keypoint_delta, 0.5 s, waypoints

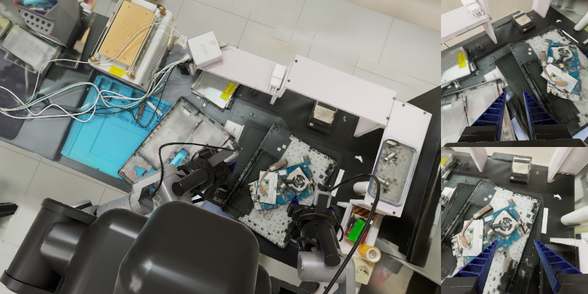R 272 1043 -21, 9 79 60, 99 0 -15, 82. L 31 1030 106, 57 73 38, 56 0 -83, 39. Camera 1123, 0 99 13, 100 0 0

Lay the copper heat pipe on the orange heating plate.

R504501500505502498496502500 L529501498497502496505502490
